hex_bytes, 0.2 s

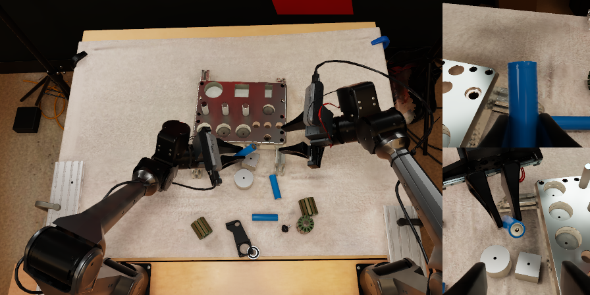R 90 782 327, -80 58 11, 15 2 99, 47. L -17 861 324, 90 40 17, 21 -4 -98, 18. Camera 987, -6 93 37, 100 7 0

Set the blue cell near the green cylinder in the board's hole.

81C8228758A07E37A18997FC8028027FA7FA812FFF
